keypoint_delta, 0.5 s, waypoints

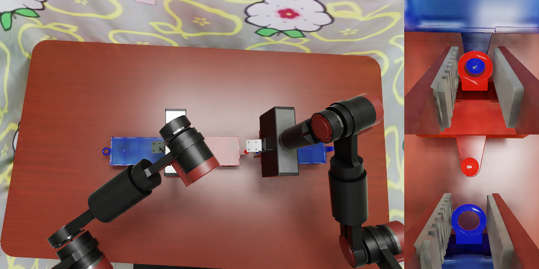R 142 743 97, -17 98 0, -1 0 100, 21. L -68 760 96, -8 100 0, -1 0 100, 21. Camera 805, 0 98 18, 100 0 0

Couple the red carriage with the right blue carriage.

R495501499500500522500500481 L500505500499500480499500522
